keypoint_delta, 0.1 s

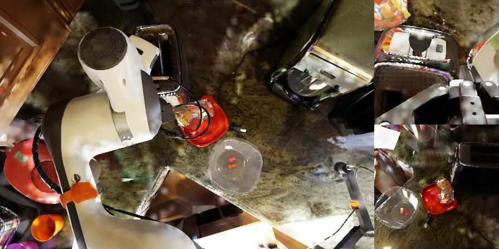R -125 725 165, -2 100 0, -96 -2 -27, 3. Camera 996, 0 99 14, 100 0 0

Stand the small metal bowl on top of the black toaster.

R559482556499499499507500501
